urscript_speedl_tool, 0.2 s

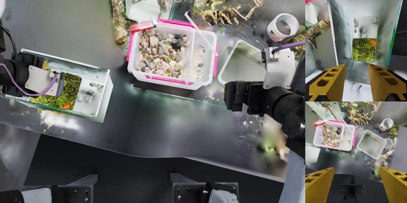R 260 550 141, -2 87 49, 100 0 3, 93. L -249 669 194, 21 96 20, -21 25 -95, 44. Camera 863, 6 98 20, 100 -6 0

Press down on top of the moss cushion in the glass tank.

speedl(in_tool([0.000, 0.000, 0.000, 0.00, 0.00, 0.00]), a=5) # right
rq_move(0) # right
speedl(in_tool([0.000, 0.000, 0.000, 0.00, 0.01, -0.02]), a=5) # left
rq_move(132) # left
